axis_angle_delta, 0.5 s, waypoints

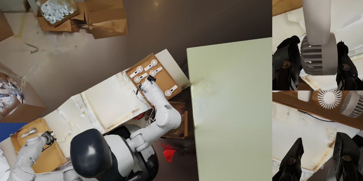R 320 -445 168, 16 4 -99, -89 -42 -16, 49. L 340 387 156, 17 -3 -98, 96 -22 17, 53. Camera 102 -268 1490, 19 -9 -98, -47 -88 -1

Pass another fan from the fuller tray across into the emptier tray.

right position: -4.5 -12.0 -2.0; rotation: -0.40 0.34 -0.85 21.0; gripper: 4.9
left position: -2.1 11.0 -1.5; rotation: 0.35 0.39 0.85 24.8; gripper: 1.3
